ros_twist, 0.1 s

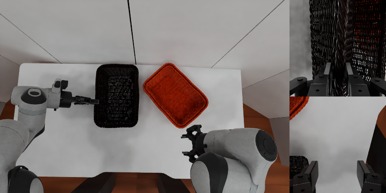R 356 -202 316, -7 38 -92, -100 -9 4, 47. L 527 199 116, 2 -88 -47, 0 -47 88, 15. Camera 403 -46 1101, 16 0 -99, 4 -100 0

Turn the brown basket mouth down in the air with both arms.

right_twist: {linear: {x: 0.000, y: 0.000, z: 0.000}, angular: {x: 0.00, y: 0.00, z: 0.00}}
right_gripper: {position: 0.047}
left_twist: {linear: {x: 0.002, y: 0.002, z: -0.004}, angular: {x: 0.00, y: 0.00, z: 0.00}}
left_gripper: {position: 0.000}
